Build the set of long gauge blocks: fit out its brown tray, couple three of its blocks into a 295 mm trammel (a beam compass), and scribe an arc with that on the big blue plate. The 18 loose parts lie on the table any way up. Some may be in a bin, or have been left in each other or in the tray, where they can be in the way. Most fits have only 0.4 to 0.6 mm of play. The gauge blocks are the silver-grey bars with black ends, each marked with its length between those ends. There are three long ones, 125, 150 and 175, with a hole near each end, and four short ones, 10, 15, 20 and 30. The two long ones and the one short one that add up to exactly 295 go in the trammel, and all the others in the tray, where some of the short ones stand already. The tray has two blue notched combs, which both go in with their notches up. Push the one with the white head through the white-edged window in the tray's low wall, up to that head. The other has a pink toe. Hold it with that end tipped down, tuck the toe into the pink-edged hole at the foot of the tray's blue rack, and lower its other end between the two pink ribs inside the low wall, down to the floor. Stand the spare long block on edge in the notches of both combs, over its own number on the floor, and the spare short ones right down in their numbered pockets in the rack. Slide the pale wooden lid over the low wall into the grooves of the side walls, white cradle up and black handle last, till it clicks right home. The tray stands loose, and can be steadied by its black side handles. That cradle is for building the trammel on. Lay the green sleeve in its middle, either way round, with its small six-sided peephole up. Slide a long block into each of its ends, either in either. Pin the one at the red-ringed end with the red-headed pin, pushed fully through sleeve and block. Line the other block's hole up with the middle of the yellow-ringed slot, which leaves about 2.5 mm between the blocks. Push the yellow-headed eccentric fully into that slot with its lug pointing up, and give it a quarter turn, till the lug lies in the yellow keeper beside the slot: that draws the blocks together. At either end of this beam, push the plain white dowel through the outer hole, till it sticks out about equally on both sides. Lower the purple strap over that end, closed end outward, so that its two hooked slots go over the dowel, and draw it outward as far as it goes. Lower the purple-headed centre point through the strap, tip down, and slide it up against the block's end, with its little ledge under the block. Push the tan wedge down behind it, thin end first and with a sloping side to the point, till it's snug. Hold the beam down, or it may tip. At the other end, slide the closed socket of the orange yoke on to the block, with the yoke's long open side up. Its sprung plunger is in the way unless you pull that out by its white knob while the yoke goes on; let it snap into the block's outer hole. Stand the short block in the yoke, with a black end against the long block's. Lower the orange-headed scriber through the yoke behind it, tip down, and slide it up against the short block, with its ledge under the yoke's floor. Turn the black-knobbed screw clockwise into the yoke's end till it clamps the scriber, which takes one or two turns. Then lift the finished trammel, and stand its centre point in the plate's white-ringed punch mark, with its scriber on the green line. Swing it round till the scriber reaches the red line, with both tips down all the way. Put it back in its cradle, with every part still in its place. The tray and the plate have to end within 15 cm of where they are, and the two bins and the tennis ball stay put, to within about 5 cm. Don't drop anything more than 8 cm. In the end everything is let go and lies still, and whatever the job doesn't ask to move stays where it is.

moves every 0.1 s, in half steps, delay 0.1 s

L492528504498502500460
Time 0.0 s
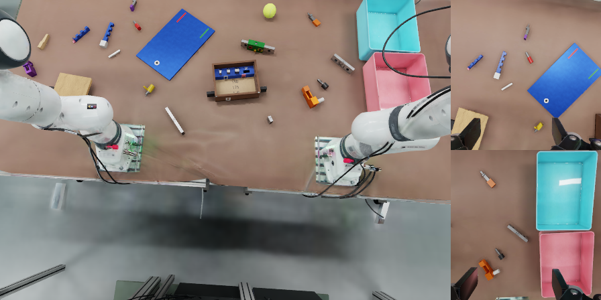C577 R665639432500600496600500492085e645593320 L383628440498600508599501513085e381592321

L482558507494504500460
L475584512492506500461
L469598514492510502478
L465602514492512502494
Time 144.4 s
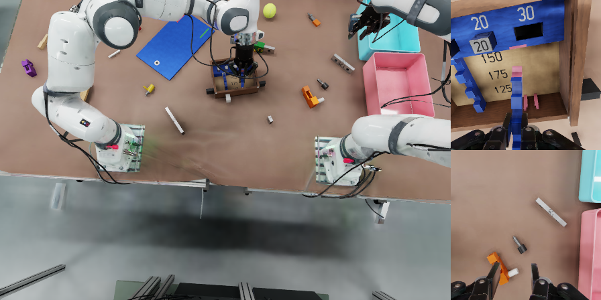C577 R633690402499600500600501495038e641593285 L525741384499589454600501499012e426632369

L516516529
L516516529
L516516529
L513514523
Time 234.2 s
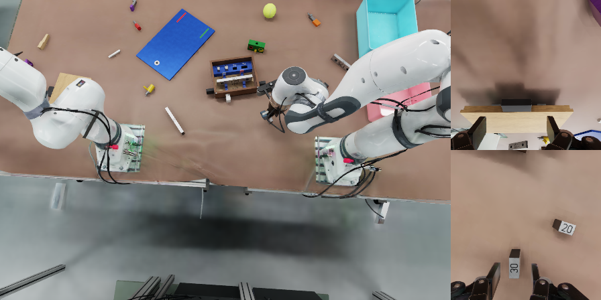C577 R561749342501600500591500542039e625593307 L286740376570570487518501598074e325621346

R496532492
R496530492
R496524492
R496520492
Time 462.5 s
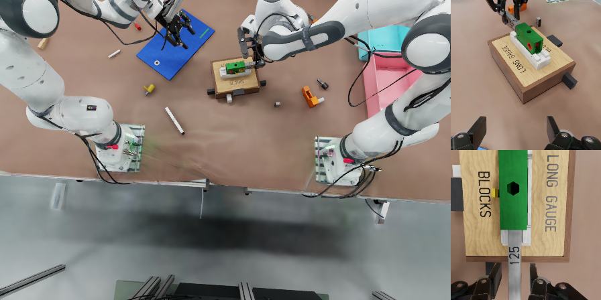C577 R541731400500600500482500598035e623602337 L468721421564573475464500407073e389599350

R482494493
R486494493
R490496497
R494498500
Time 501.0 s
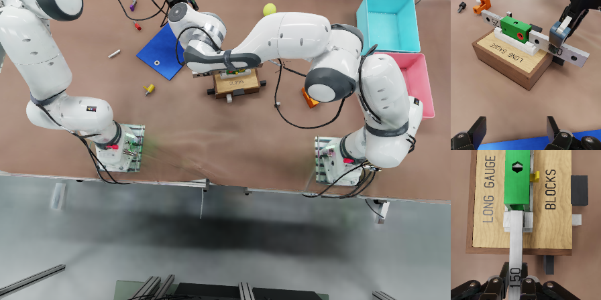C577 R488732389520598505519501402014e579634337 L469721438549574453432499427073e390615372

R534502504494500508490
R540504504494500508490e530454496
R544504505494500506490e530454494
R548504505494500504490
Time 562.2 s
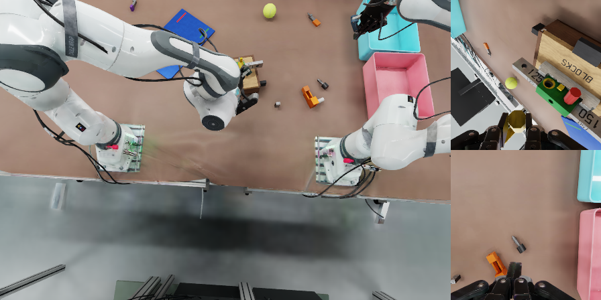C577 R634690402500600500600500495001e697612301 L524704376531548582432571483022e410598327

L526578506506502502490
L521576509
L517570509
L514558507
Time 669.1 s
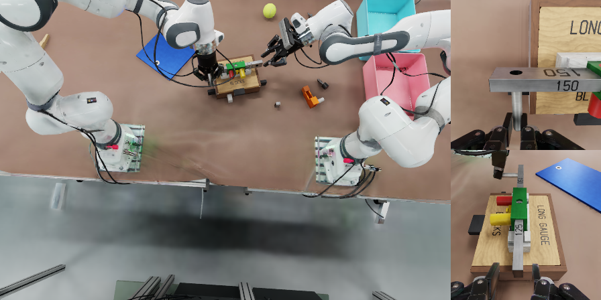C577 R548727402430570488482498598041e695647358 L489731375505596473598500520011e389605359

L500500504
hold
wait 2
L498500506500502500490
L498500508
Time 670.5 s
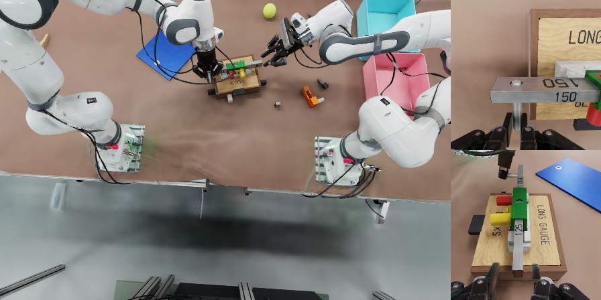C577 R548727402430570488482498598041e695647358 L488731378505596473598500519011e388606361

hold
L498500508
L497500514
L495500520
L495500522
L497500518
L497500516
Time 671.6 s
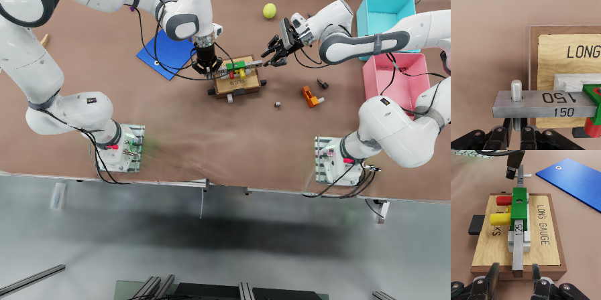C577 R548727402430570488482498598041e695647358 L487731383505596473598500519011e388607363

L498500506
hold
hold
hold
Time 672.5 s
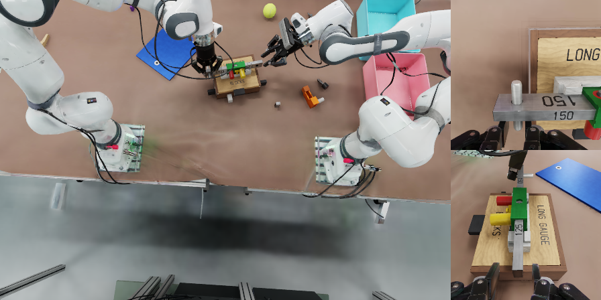C577 R548727402430570488482498598041e695647358 L487731384505596473598500519023e388607363

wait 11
L502472492
L503442486
L473434486500498500525
L441436491500496500525
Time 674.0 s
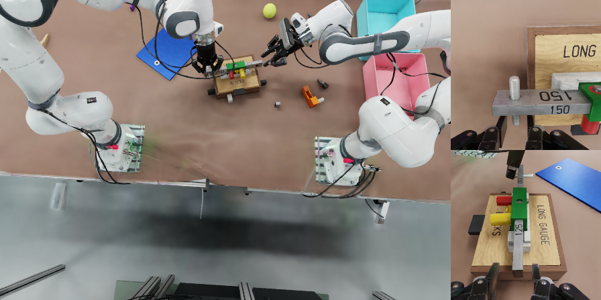C577 R548727402430570488482498598041e695647358 L488729383505596472598500517026e387606362

L430458498502494502523
L404488504504492504509
L392510500504492506500
L382520499502492508500e480454405
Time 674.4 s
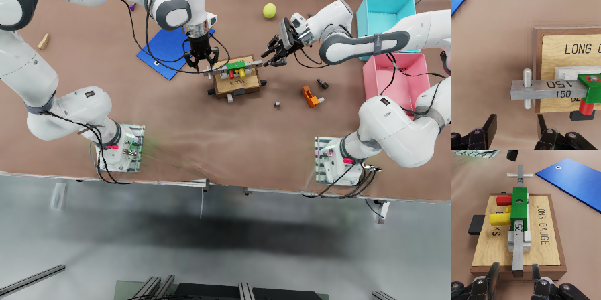C577 R548727402430570488482498598041e695647358 L482720384507596472598498518050e380602357

L404522498502494506500e491462418
L402526502504492506500
L402528502504492506500
L396528502504492506500
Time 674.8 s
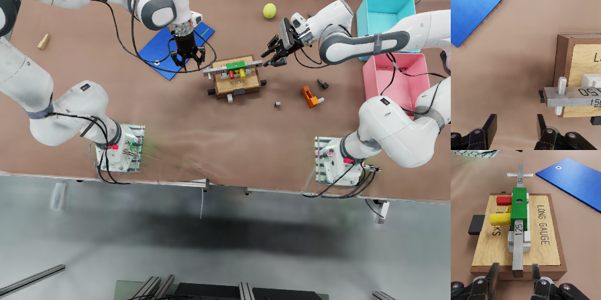C577 R548727402430570488482498598041e695647358 L468720385507596471598499520050e373599350

L414530503504494506500
L410530505504494504500
L410530505504496504500
L404526504
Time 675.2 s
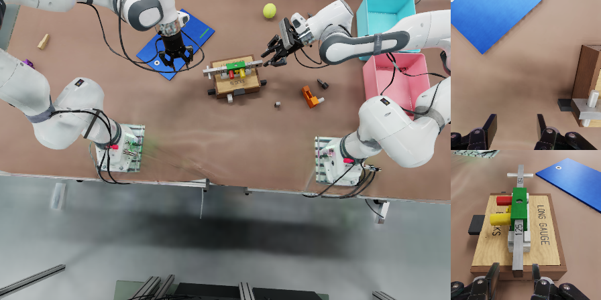C577 R548727402430570488482498598041e695647358 L455722387506596472597501523050e367598345

L424520497
L423518493500496496500
L419516491498496496500
L409516491498496496500
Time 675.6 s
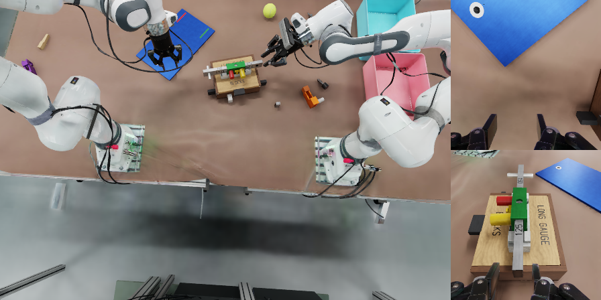C577 R548727402430570488482498598041e695647358 L443724389504597474597502524050e360599342

L425514486
L423514487498496496500
L421514487
L411514489498496498500
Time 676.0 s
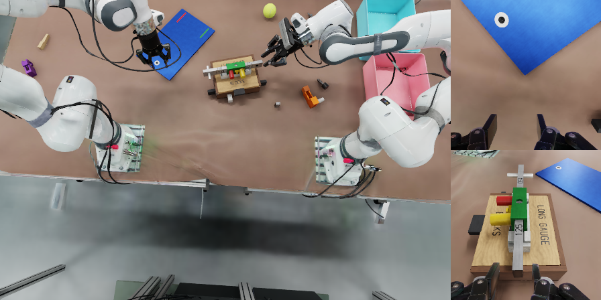C577 R548727402430570488482498598041e695647358 L431726391506596474597501526050e351600339

L427512486
L425512486
L423514487500498498500
L413516489
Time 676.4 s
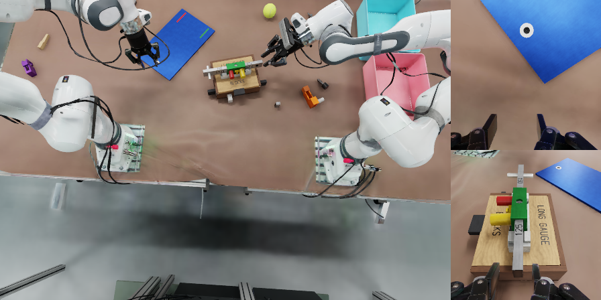C577 R548727402430570488482498598041e695647358 L419727393506596474596501527050e344602334

L431514486500498498500
L429514486498496498500
L425514488
L413516491
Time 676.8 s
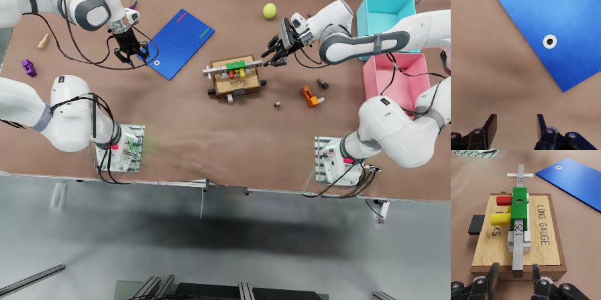C577 R548727402430570488482498598041e695647358 L408728394507596474596501529050e339604329

L431516488498498498500e468516462
L429516488e466518460
L427516490500496496500
L417516493
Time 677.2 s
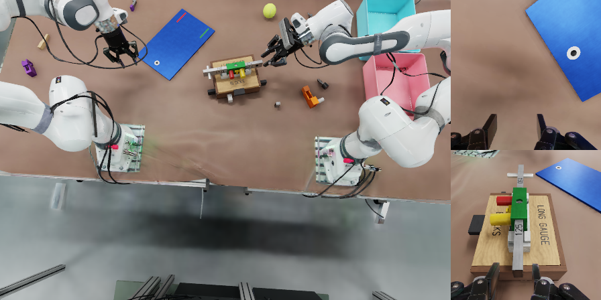C577 R548727402430570488482498598041e695647358 L396729396506596474595502530050e335606324

L433512490
L431512490498496496500
L428512494
L416512499498498500500
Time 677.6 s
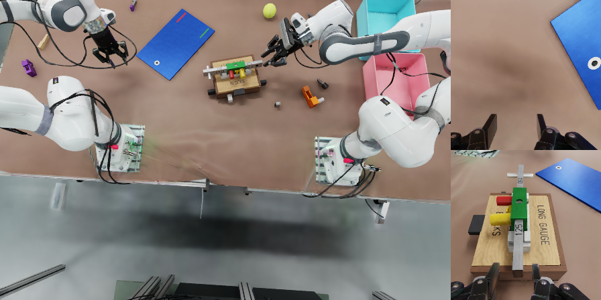C577 R548727402430570488482498598041e695647358 L384730397508596475595501532050e332608320

L432510498
L428508500500498500500
L424508501500498500500
L414510501500496500500
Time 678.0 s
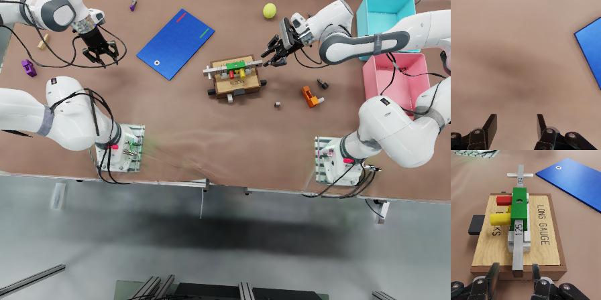C577 R548727402430570488482498598041e695647358 L373732398508596475594501533050e330609317

L432508498
L428508498
L426510498
L416510499498498498500
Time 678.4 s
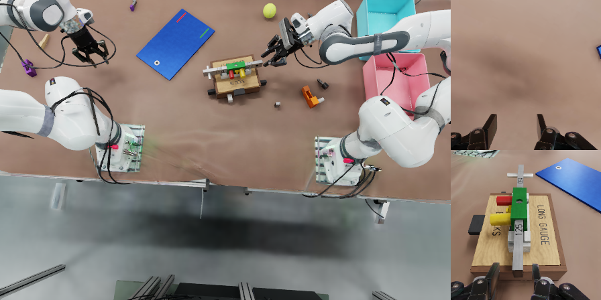C577 R548727402430570488482498598041e695647358 L361733399508596475594501535050e329609314

L432508498
L428508498
L424508501500498500500
L414508501
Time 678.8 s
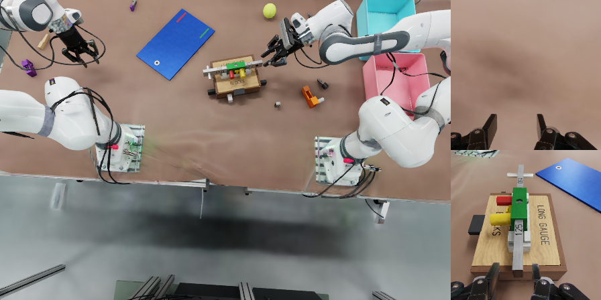C577 R548727402430570488482498598041e695647358 L349734400509596475593500537050e328611313

L432506500
L430506500498498500500
L426506500
L416508503498498500500
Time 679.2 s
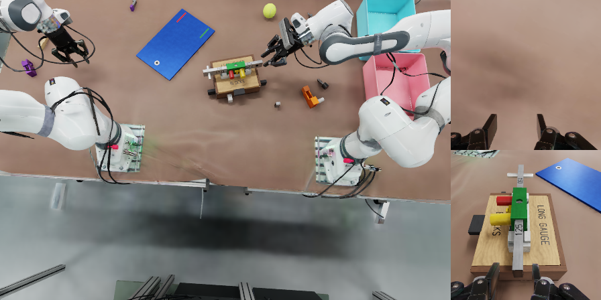C577 R548727402430570488482498598041e695647358 L337735401510596475592501538050e327612313

L434508504
L434508508
L432508510500498500500
L423508513e489510517
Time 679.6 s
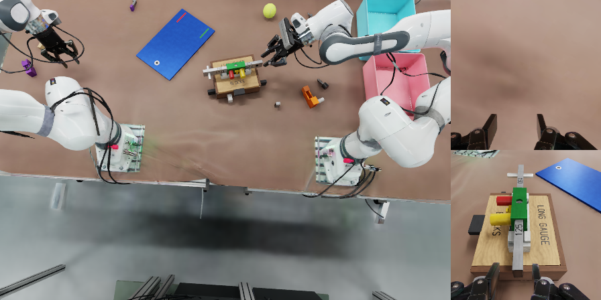C577 R548727402430570488482498598041e695647358 L325737401510596475592501540050e325613314

L439506512e491508515
L434506510
L431504512500500498500
L421506513500498500500
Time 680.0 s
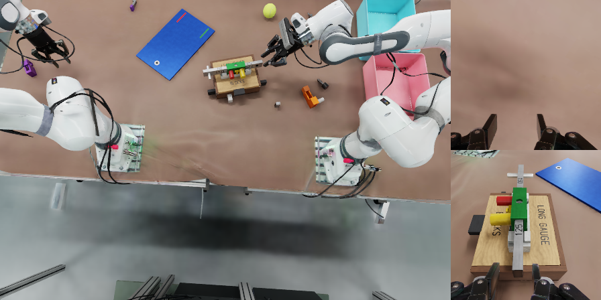C577 R548727402430570488482498598041e695647358 L313738403510596475591501541050e323615315

L437504514
L435506514
L431508516500500498500
L419508519500500498500
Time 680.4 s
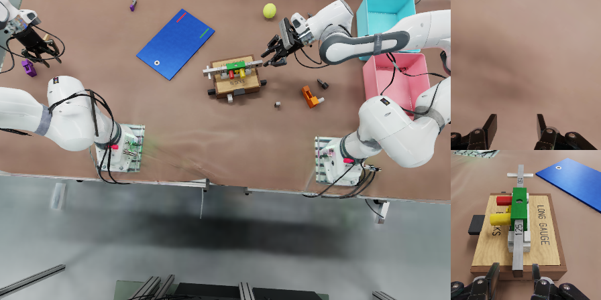C577 R548727402430570488482498598041e695647358 L301739404510596476590502543050e320618317

L437506518e481522523
L433506518500498496500e481524525
L429506518
L419504519500498498500
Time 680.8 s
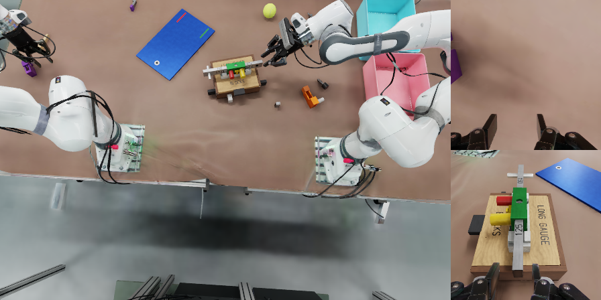C577 R548727402430570488482498598041e695647358 L290741405510596475590502544050e317622320

L435500520
L433502520
L427502520502498498500
L419504521
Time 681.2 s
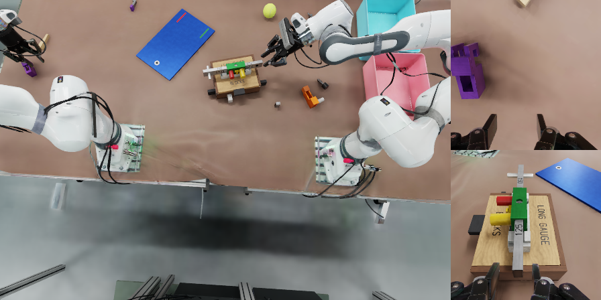C577 R548727402430570488482498598041e695647358 L279742406511596475589502545050e314626323

L431502520
L439502522e486530531
L447502521e490524531
L453498519500500500500
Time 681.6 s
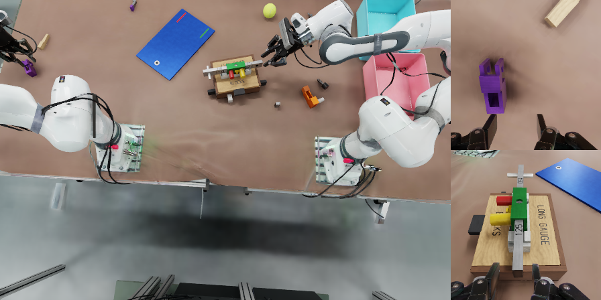C577 R548727402430570488482498598041e695647358 L268743407512596475589501547050e311631326

L461494518
L469490518
L475490516
L479492513
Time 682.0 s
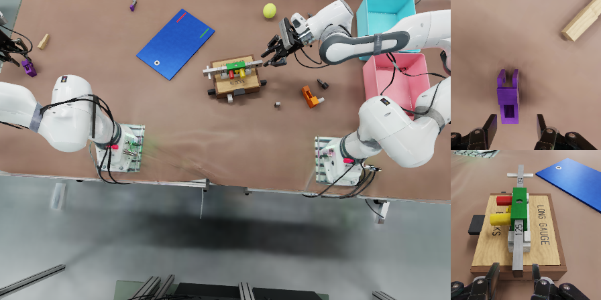C577 R548727402430570488482498598041e695647358 L261744408511596475588502547050e310634330

L481492513
L481494513
L481494513
L485492513
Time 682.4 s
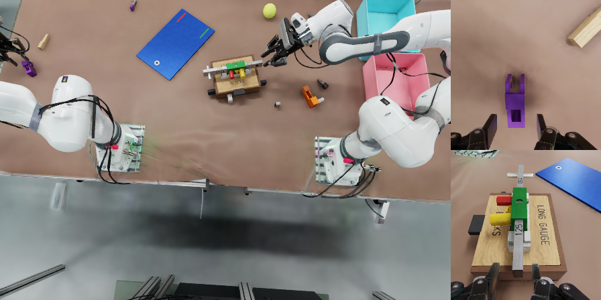C577 R548727402430570488482498598041e695647358 L258744409512596475588502547050e309635331

L491492511
L495490510
L498490508
L498488508
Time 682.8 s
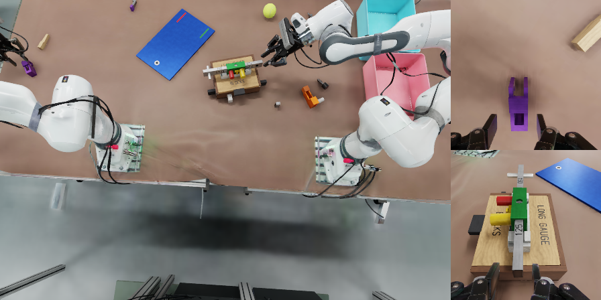C577 R548727402430570488482498598041e695647358 L257745409512596475588501548050e309637332

L498488508
L498490506
L500490504
L502494502
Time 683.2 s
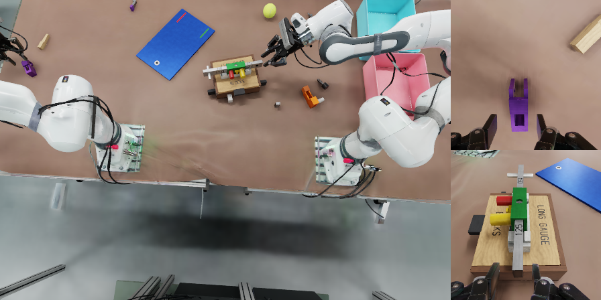C577 R548727402430570488482498598041e695647358 L257744410512596475588501547050e309637332

L502494500
L502496500
L502496498
hold
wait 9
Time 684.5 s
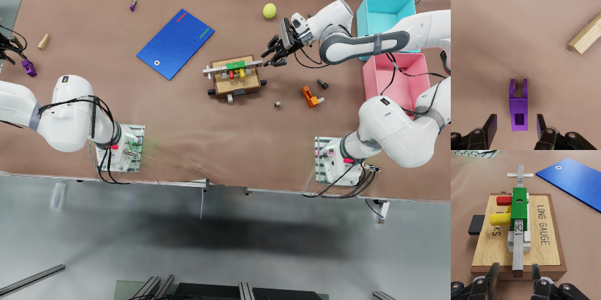C577 R548727402430570488482498598041e695647358 L257743410512596475588501547050e309637332

hold
L506524492500498500500
L507542486
L507550486
L505558488
L504558494
L504556498
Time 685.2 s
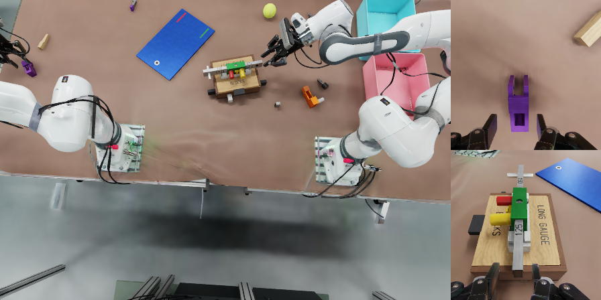C577 R548727402430570488482498598041e695647358 L258747407513596474588501547050e309637331

L502552500
L500542504
L498538504
L496536506504496504500
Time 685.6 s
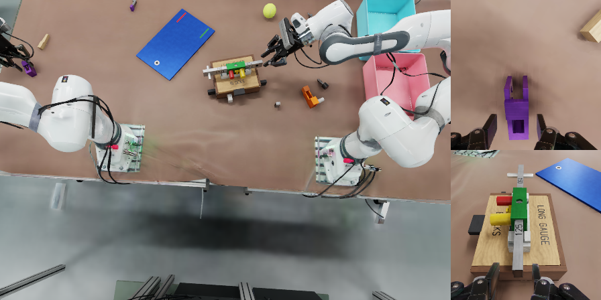C577 R548727402430570488482498598041e695647358 L259752406513596474589500546050e308638330

L496538504504496504500
L498540504502496504500
L500540504
L500534506
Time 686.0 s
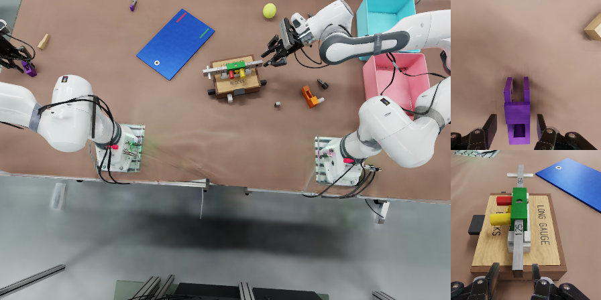C577 R548727402430570488482498598041e695647358 L259754405513596475589500546050e308639330

L498530508502496504500
L497524510502496504500
L497522510502496504500
L497522510502496504500
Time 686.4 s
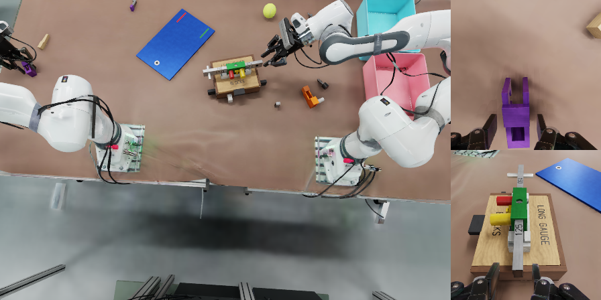C577 R548727402430570488482498598041e695647358 L259755405514596474589500546050e307640330

L495522510502496504500
L496520508502494504500
L498516506
L500508504
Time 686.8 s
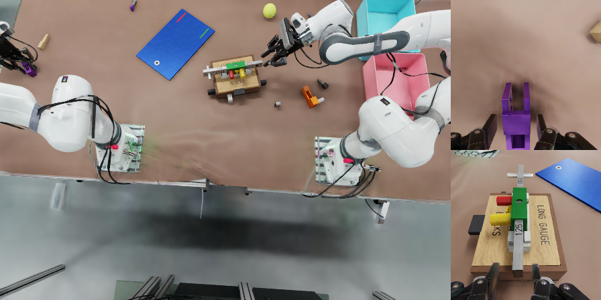C577 R548727402430570488482498598041e695647358 L259757406512596476588500547050e307640330

hold
L498496500
L498494498
L498494498
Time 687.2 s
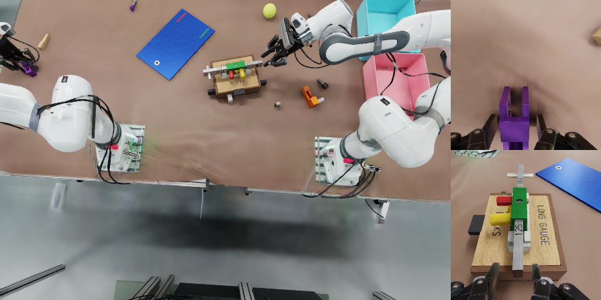C577 R548727402430570488482498598041e695647358 L259758406512596476588501548050e306641330

L498494498
L498494498
L498494498
L498494498
L498494498
L498494498
L500496498
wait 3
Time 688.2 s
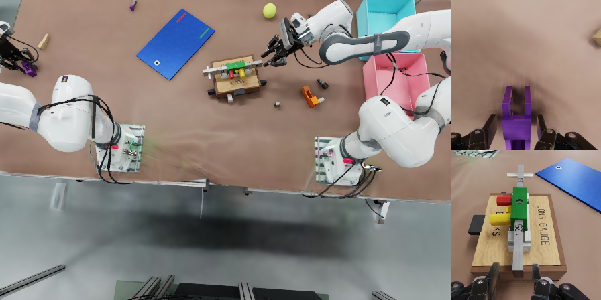C577 R548727402430570488482498598041e695647358 L258758406512596476588501548050e307641330

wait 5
L504502500500502500460
L504502500500502500460
L502500500500502500460
L500500500500500500469
